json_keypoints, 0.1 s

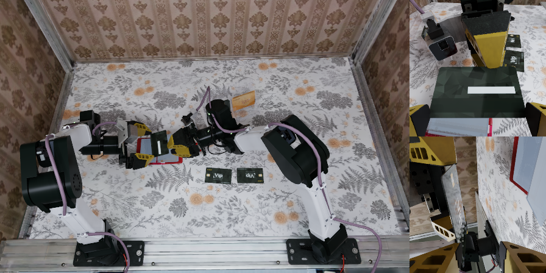R 294 121 95, -22 95 -22, -5 -24 -97, 33. L 300 200 110, 17 -93 -32, -98 -18 0, 84. Camera -162 -1 947, 50 3 -86, 0 -100 -3
{"right": {"points": [321.2, 7.4, 121.0, 295.7, 127.7, 120.5, 293.1, 115.2, 68.9]}, "left": {"points": [279.8, 311.8, 147.7, 248.5, 190.6, 109.8, 350.9, 208.9, 109.5]}}

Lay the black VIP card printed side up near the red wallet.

{"right": {"points": [329.4, 17.1, 131.5, 309.1, 138.3, 135.0, 310.2, 128.0, 82.0]}, "left": {"points": [279.8, 311.8, 147.7, 251.9, 191.2, 109.7, 347.5, 208.2, 109.6]}}
